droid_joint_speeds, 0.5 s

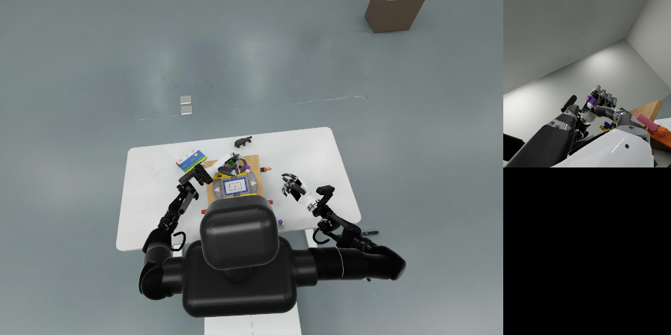R joints -1 -52 50 112 -4 2 19, 371 -191 204, 40 75 53, 84 -7 -54, 18, tips -3 144 197, -3 167 211, -20 118 166, -41 123 160, -62 131 156. L joints -34 8 -63 -74 79 -25 -17, 413 -38 235, -32 -95 8, 90 -28 33, 18, tips 13 122 200, 15 161 215, 27 115 170, 49 119 164, 70 124 158. Camera -108 -35 1151, 49 -3 -87, -8 -100 -1

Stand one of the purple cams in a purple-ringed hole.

[0.20, 0.26, -0.08, -0.04, 0.45, 0.11, -0.35, 0.83, 0.000, 0.000, 0.000, 0.000, 0.000, 0.000, 0.000, 0.000, 0.000, 0.000, 0.000, 0.000, 0.000, 0.000, 0.000, 0.00, 0.00, 0.00, 0.00, 0.00, 0.00, 0.00, 1.00, 0.000, 0.000, 0.000, 0.000, 0.000, 0.000, 0.000, 0.000, 0.000, 0.000, 0.000, 0.000, 0.000, 0.000, 0.000]
